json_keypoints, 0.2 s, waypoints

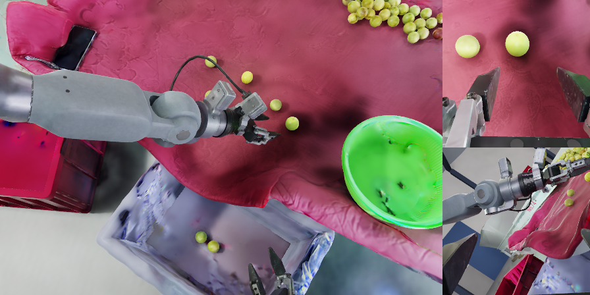R 288 -107 449, 72 67 17, 49 -32 -81, 101. L 593 -36 383, 47 -59 -66, -65 -74 20, 56. Camera 238 -53 1166, 31 14 -94, 37 -93 -1
{"right": {"points": [201.3, -187.2, 428.3, 258.1, -87.1, 498.0, 317.7, -126.2, 399.7]}, "left": {"points": [537.1, 35.0, 462.4, 568.6, -63.7, 390.9, 617.9, -7.6, 375.8]}}

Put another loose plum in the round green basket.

{"right": {"points": [201.2, -187.1, 428.2, 258.0, -87.1, 497.9, 317.6, -126.1, 399.6]}, "left": {"points": [569.0, -6.4, 472.3, 605.6, -90.2, 385.5, 651.7, -28.9, 379.9]}}
